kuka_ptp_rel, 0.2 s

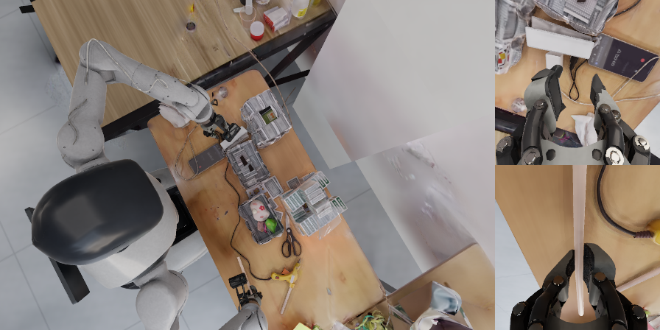R joints -160 -32 137 -115 -95 -57 9, 156 -473 50, 8 12 -99, 99 -13 7, 9. L joints 17 -31 -9 -114 20 -14 -60, 372 164 162, 14 -32 -94, -92 -38 0, 31. Camera 335 -121 1347, 6 9 -99, 87 -50 0

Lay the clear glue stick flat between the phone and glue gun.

R: PTP_REL {A1 1.57, A2 3.70, A3 -4.68, A4 -6.34, A5 11.46, A6 3.19, A7 14.48}
R: GRIP(0.0)
L: GRIP(32.9)
